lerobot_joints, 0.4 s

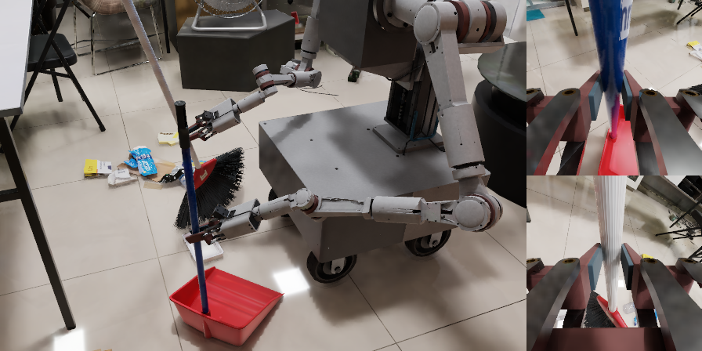R joints 103 -93 -125 -96 -45 75 28, 555 -196 433, 79 -33 -51, -10 -90 43, 21. L joints -95 -48 146 -102 27 21 -64, 638 258 403, 73 -46 -51, -53 -85 1, 19. Torso joints 182. Base. Camera 779 1176 1209, -28 -78 -56, -94 34 0
{"right_j1.pos": 103.0, "right_j2.pos": -93.5, "right_j3.pos": -125.0, "right_j4.pos": -95.8, "right_j5.pos": -44.8, "right_j6.pos": 75.3, "right_j7.pos": 27.6, "right_grip.pos": 27, "left_j1.pos": -94.8, "left_j2.pos": -47.8, "left_j3.pos": 145.7, "left_j4.pos": -102.1, "left_j5.pos": 26.9, "left_j6.pos": 20.7, "left_j7.pos": -64.3, "left_grip.pos": 24, "t1.pos": 181.6, "forward.pos": 0.0, "left.pos": 0.0, "turn_left.pos": 0.0}

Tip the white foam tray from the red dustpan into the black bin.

{"right_j1.pos": 103.0, "right_j2.pos": -93.5, "right_j3.pos": -125.0, "right_j4.pos": -95.8, "right_j5.pos": -44.8, "right_j6.pos": 75.3, "right_j7.pos": 27.6, "right_grip.pos": 0, "left_j1.pos": -87.7, "left_j2.pos": -52.6, "left_j3.pos": 141.4, "left_j4.pos": -108.3, "left_j5.pos": 33.2, "left_j6.pos": 34.2, "left_j7.pos": -65.3, "left_grip.pos": 0, "t1.pos": 181.6, "forward.pos": -0.2, "left.pos": -0.2, "turn_left.pos": 0.0}
